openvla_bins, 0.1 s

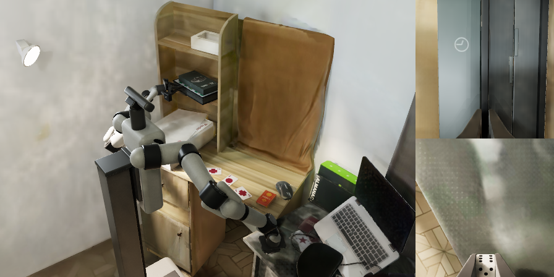R 263 488 1701, -6 68 73, 98 -9 17, 12. L -147 -282 2151, 96 -18 23, 2 82 57, 5. Camera 1335, 0 -83 -56

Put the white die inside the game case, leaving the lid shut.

127 113 122 130 128 129 23 128 128 128 128 128 128 1
